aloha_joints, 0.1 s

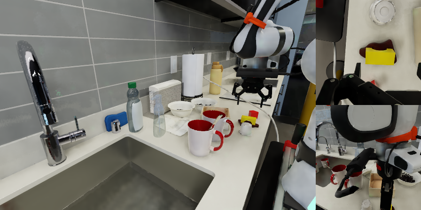R joints -32 -8 -20 -158 -6 148 33, 235 -298 264, -1 1 -100, 99 17 -1, 88. Camera 94 462 519, 64 -69 -33, -74 -67 -4
[-0.564, -0.138, -0.352, -2.758, -0.106, 2.586, 0.577, 0.99]

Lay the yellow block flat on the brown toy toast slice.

[-0.579, -0.296, -0.333, -2.722, -0.158, 2.412, 0.646, 0.98]
